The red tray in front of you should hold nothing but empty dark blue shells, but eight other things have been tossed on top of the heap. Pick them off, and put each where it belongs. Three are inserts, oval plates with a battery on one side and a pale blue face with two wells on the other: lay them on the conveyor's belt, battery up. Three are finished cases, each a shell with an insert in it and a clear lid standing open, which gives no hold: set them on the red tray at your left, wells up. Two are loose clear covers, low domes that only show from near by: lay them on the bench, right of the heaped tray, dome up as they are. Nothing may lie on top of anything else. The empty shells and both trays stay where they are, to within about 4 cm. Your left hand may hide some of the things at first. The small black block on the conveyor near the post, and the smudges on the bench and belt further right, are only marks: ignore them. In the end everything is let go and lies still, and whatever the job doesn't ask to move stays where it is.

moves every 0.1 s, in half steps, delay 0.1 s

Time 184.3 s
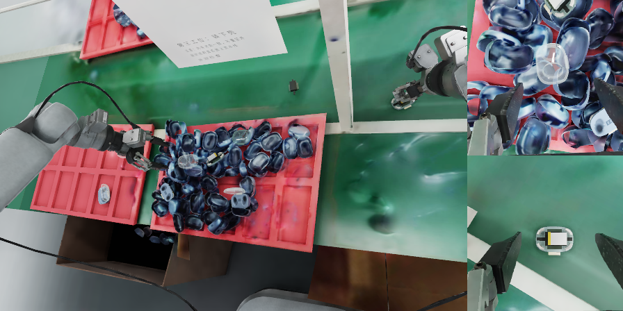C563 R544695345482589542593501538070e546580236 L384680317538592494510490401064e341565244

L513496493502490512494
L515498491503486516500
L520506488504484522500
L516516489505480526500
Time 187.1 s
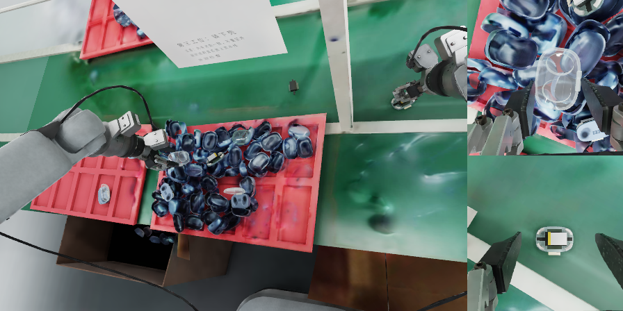C563 R544695345482589542593501538070e546580236 L388683316512599506534502406043e357551243

hold
L506498497
L511496494
L528494488502500498490
L544490485
L559492476501504496490e523482493
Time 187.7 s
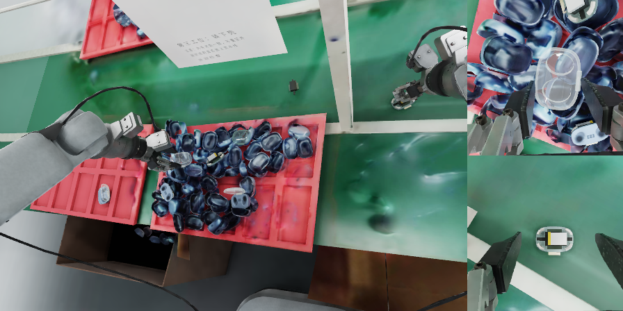C563 R544695345482589542593501538070e546580236 L392682314513599506535501406043e358550242

L568492474501504494490
L566496473501504496490
L566496475501504496490
L568496472501504494490
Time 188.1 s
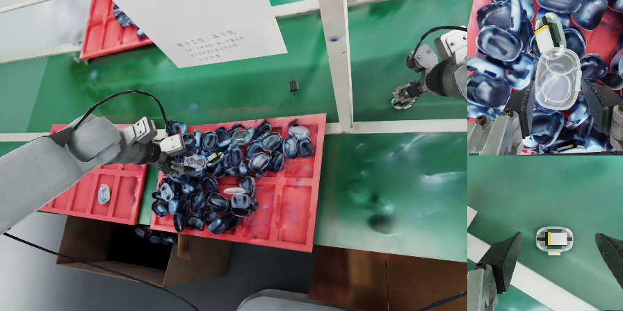C563 R544695345482589542593501538070e546580236 L404681310516598507533501406043e361548241

L568496472503504493490
L568496472501502496490e534484495
L568496470501504496490e538484499
L566496475503504495490
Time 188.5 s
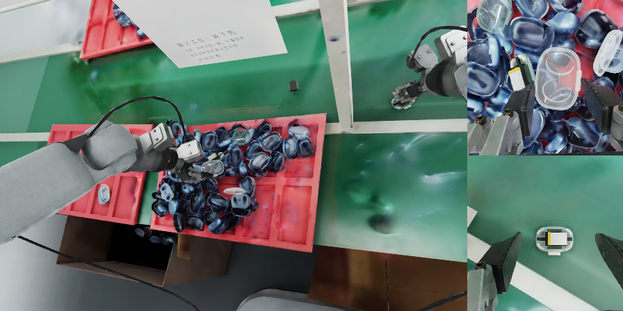C563 R544695345482589542593501538070e546580236 L418680304521598508532501405043e365546241

L568498472501502494490
L568500472501504494490
L566500473501504496490
L568502470501504496490
